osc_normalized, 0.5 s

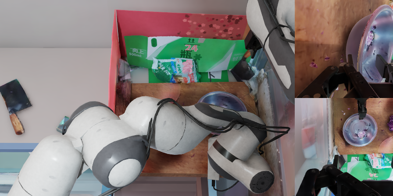R 492 -347 495, 8 0 -100, -3 100 0, 87. L 468 -302 99, 75 11 -65, 65 5 76, 43. Camera -130 -59 1227, 54 3 -84, 5 -100 0

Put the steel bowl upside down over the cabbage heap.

[0.000, 0.000, 0.000, 0.000, 0.000, 0.000, -0.99, 0.001, 0.001, -0.002, -0.003, 0.001, -0.002, 0.03]
